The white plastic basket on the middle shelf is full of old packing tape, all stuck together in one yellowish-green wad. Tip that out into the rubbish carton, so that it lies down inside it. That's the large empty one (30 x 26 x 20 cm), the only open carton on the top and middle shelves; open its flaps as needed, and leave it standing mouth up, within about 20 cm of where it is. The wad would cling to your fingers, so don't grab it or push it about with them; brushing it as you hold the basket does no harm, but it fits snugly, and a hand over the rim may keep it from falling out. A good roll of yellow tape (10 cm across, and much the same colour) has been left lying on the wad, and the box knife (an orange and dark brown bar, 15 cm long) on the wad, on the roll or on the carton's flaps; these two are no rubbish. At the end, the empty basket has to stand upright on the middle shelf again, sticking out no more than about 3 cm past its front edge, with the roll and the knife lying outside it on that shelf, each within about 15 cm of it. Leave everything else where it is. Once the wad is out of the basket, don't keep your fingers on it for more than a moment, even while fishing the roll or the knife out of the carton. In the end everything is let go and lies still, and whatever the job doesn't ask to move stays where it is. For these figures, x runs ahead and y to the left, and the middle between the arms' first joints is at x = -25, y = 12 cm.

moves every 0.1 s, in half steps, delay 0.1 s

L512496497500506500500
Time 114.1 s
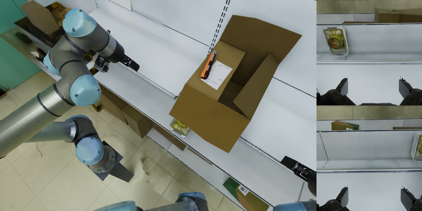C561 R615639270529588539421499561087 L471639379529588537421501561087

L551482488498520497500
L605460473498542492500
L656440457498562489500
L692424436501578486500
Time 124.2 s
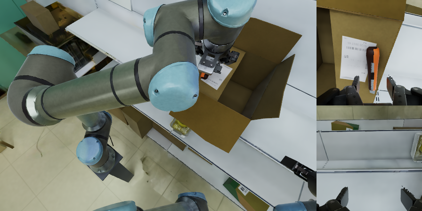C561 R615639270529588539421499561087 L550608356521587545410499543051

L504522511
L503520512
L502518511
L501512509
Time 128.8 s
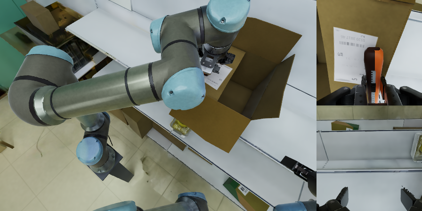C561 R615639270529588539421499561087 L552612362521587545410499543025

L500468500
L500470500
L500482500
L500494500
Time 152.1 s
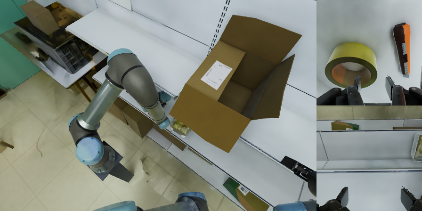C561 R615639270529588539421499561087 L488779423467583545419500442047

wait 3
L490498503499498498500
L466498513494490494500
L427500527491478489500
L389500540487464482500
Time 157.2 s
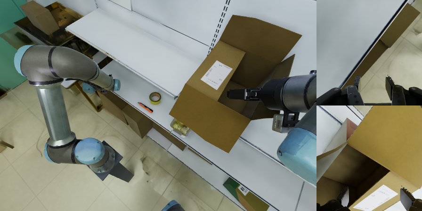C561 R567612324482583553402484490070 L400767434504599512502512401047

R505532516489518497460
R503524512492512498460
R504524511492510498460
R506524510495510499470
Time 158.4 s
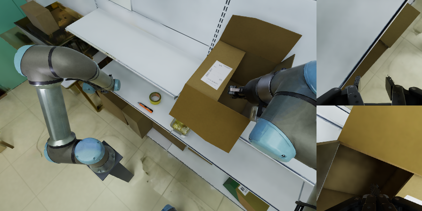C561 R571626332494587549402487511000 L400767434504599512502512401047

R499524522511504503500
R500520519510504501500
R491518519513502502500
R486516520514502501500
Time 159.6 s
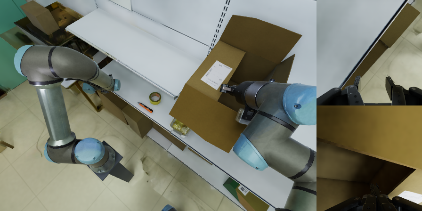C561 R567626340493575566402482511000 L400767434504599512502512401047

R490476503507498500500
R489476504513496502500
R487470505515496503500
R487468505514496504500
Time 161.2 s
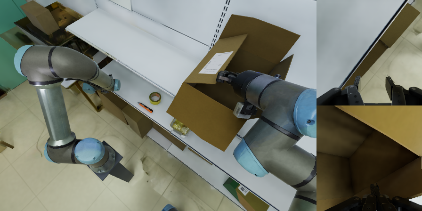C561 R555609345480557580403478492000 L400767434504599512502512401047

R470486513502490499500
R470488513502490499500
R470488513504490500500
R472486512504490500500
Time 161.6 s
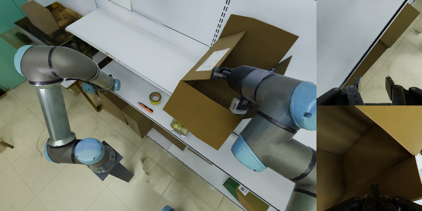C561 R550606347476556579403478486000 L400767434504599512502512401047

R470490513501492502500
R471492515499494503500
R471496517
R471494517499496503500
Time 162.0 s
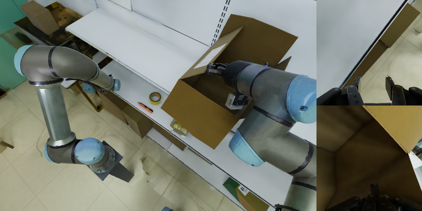C561 R545605350472555579404477481000 L400767434504599512502512401047

R471494517499496503500
R472494516500494504500
R471496517499494505500
R472494516500494504500
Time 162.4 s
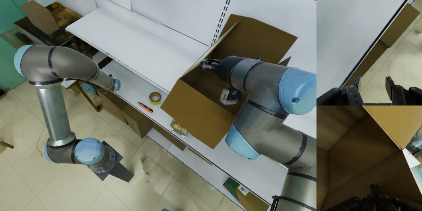C561 R540604353468554578406475478000 L400767434504599512502512401047

R472498516
R471506515499496503500
R470508516
R472508516498496504500
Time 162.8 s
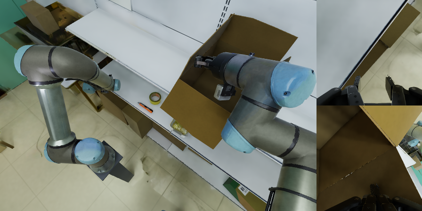C561 R535604356465554576407473476000 L400767434504599512502512401047

R472508516499496503500
R472510516499496503500
R470508516499496503500
R478508513
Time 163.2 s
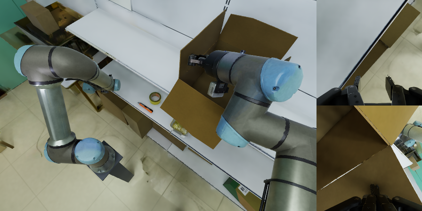C561 R530605359462554575408472474000 L400767434504599512502512401047

R479512512499496503500
R480518509499496503500
R477524511499494505500
R477524511499494505500
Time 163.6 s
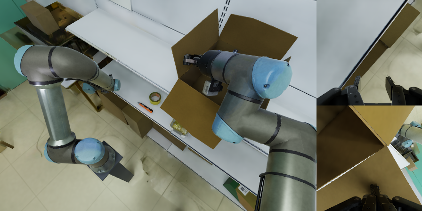C561 R526608361460553574409470472000 L400767434504599512502512401047

R477524511499494505500
R480520509498496504500
R488500503
R494482497
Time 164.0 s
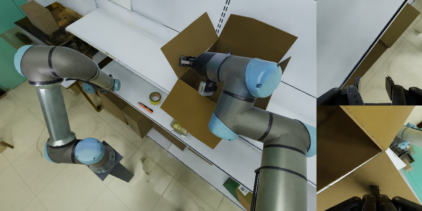C561 R523611362456553572410467470000 L400767434504599512502512401047

R495468491
R495468491
R495466491
R495466491
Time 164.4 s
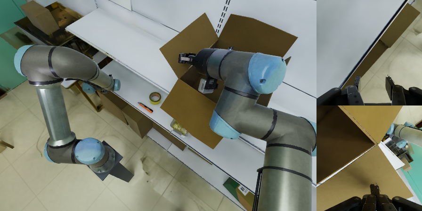C561 R522605361456553572411467470000 L400767434504599512502512401047

R495466491
R495468491
R496478493
R497488495
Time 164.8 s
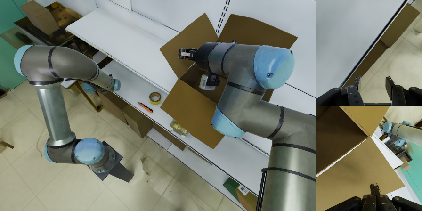C561 R522600360456553572410467470000 L400767434504599512502512401047

hold
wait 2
R478500487503498494500
R432500452512494481500
R380498406525492467500
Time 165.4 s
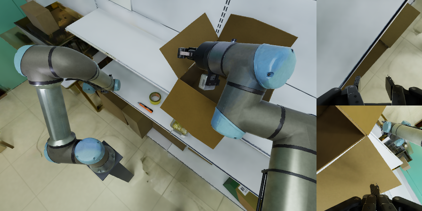C561 R517599357457553573410472468000 L400767434504599512502512401047

R358494373533492462500
R373490368535494468500
R419492402525496479500
R464496451511498491500
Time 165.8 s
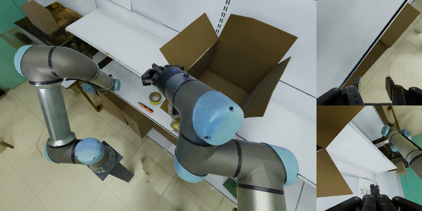C561 R495598335464546582408498461000 L400767434504599512502512401047

R493500488
hold
hold
hold
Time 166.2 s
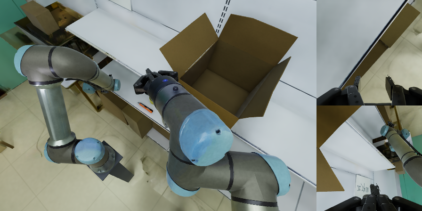C561 R494598333465545582408499461000 L400767434504599512502512401047

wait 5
R498506504
R493522509501502497500
R484546516
R473574521500506496500
R463598524500506496500
R453616518500508493500
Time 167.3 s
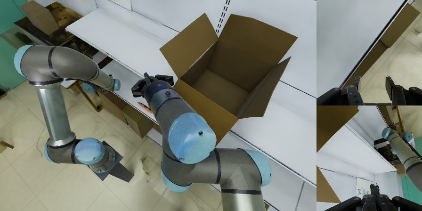C561 R490609337468546583407501464000 L400767434504599512502512401047

R446630511500510493500
R440640496500512493500
R437648479503512494500
R437650460505510492500
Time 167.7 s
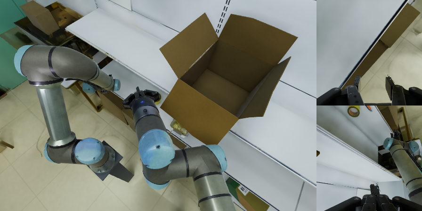C561 R480634337476547585405506470000 L400767434504599512502512401047

R442646441508512493500
R450638423508512493500
R461626409510512497500
R472612398510512497500
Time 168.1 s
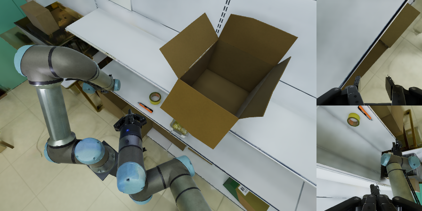C561 R470660324484543589403511477000 L400767434504599512502512401047

R488598393511512498500
R500582393509510499500
R510568399510508501500
R516550409510508501500
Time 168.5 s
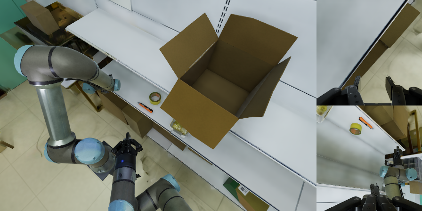C561 R469676305491537592402513485000 L400767434504599512502512401047

R518538424508506502500
R518526443505504501500
R512516465
R505506485
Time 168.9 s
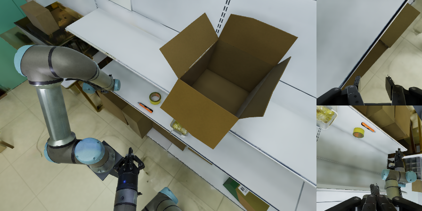C561 R473681293493534594402513488000 L400767434504599512502512401047

hold
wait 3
R500502507500502500500
R499508526500508500500
R500522558500514500500
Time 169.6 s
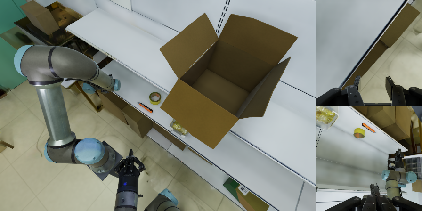C561 R473682294494534594401513490000 L400767434504599512502512401047

R504538590498520501500
R512556616497526499500
R522574636497530499500
R534594649497534499500
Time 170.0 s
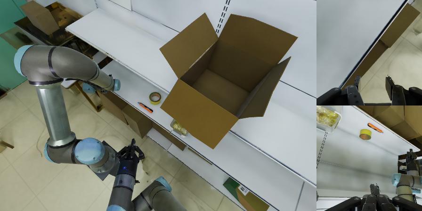C561 R474691314509535593401513504000 L400767434504599512502512401047

R550616656498536501500
R567634653498540501500
R584652646497540499500
R598664630497540499500
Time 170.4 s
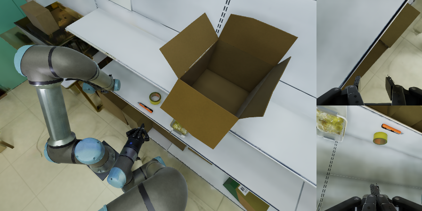C561 R485714341531536588405513528000 L400767434504599512502512401047

R608672613497538499500
R612670592497536499500
R612662571497534499500
R604648550500530500500
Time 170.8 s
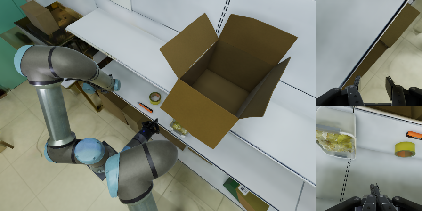C561 R505744360550537578414514549000 L400767434504599512502512401047

R590626531500524500500
R570596517500518500500
R545558509499510498500
R521526504
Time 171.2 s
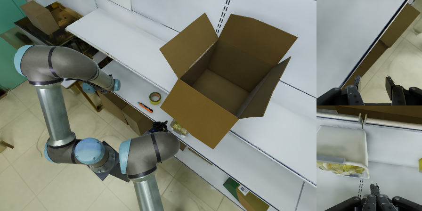C561 R518763364560537571421514559000 L400767434504599512502512401047

R507508500
hold
hold
hold
R509506504495502503522
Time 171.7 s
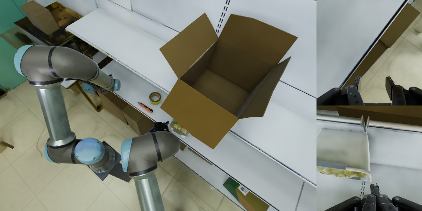C561 R519764364560537571421515559000 L400767434504599512502512401047

R518508508491502508522
R523508512487502510521
R520504511489500509508
R518504510490500506500
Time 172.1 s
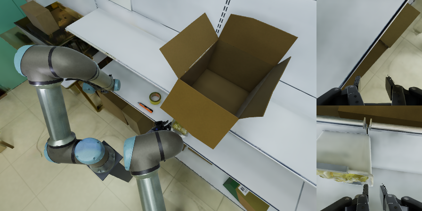C561 R523766366559544568421515559022 L400767434504599512502512401047

R516504507492500507500
R511508507494500506500
R506510506496500505500
R503512505495500503500
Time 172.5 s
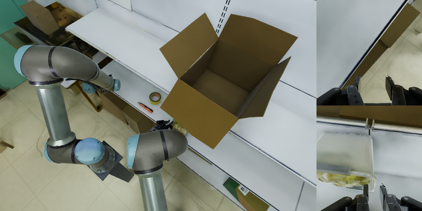C561 R525768367557549566420515558022 L400767434504599512502512401047

R501510506
R501508506497500502500
R501506506497500502500
R504510502
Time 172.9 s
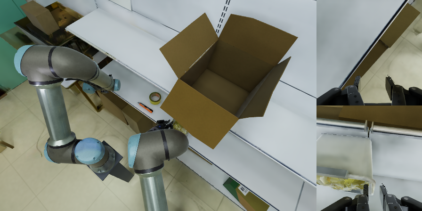C561 R525770368556552564420515558022 L400767434504599512502512401047

R502506503498500504500
R502506503
R501508502497500502500
R501504502
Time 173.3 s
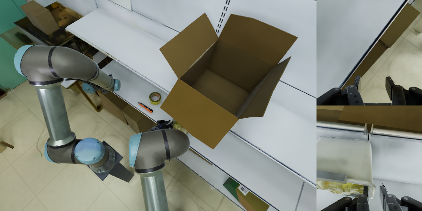C561 R525771368555554564420515558022 L400767434504599512502512401047

R501506502497500502500
R500504504
R502504503
R501502502498500501500
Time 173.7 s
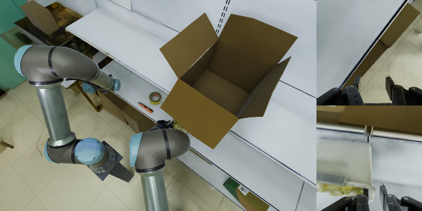C561 R526772368555555563419515557022 L400767434504599512502512401047

R501504502
R501506502
R502504503498500501500
R501506502
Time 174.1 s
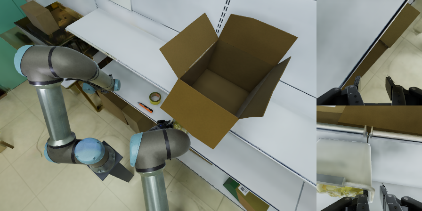C561 R526773369555556562419515557022 L400767434504599512502512401047

R501506502497500502500
R501504502
hold
hold
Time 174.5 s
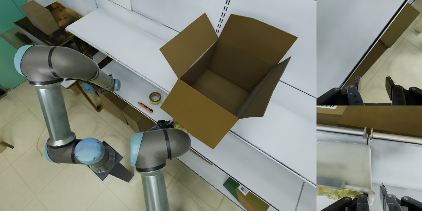C561 R526774369554557562419515557022 L400767434504599512502512401047

hold
hold
R500498500500500500478
R500498500500500500478
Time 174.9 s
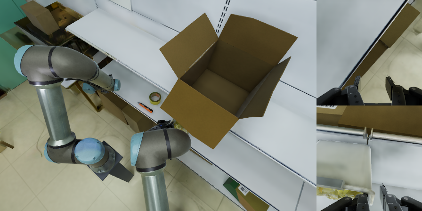C561 R526774369554557562419515557020 L400767434504599512502512401047

R500498500500500500480
R498500501500500500495
R498500501500500500495
R500500500500500500495
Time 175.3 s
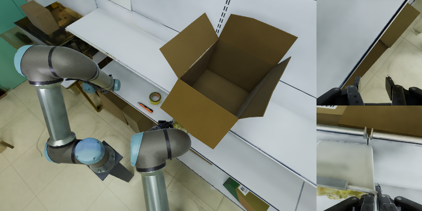C561 R526774369554557561419515557005 L400767434504599512502512401047

R500500500
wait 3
R497486499507500496495
R495474499516500491495
R494466497520500486495
R495476496516500488495
R493476492516500488495
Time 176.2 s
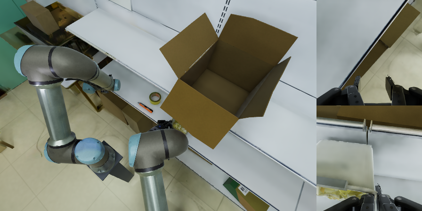C561 R525769369558547567420515558005 L400767434504599512502512401047

R488478488516500488495
R485476486518500487495
R485476486516500488495
R489486490512500493495
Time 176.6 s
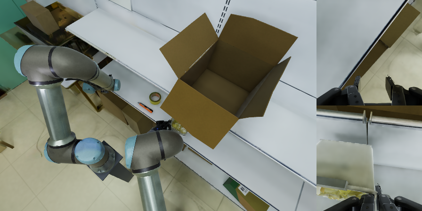C561 R523764367560535571421514560005 L400767434504599512502512401047

R494496494
R499502498
hold
hold
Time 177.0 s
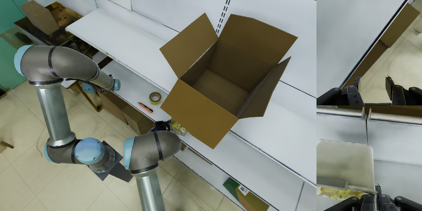C561 R522763366561533572421514560005 L400767434504599512502512401047

R497494499
R482474497502498503495
R461442493504496507495
R439408487507492512495
R424382477509488516495
R412362461510486522495
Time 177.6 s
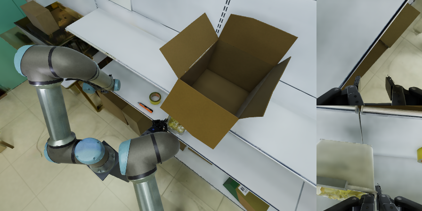C561 R513749364556534576418507557005 L400767434504599512502512401047

R405348442511486523495
R403340422511484526495
R407338401512482528495
R414342381511482531495
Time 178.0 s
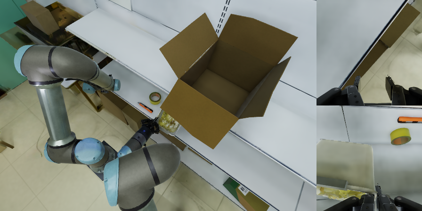C561 R496721351542536583413490548005 L400767434504599512502512401047

R426352363509482532495
R439368350507482531495
R457386340505482532495
R471406341505484532495
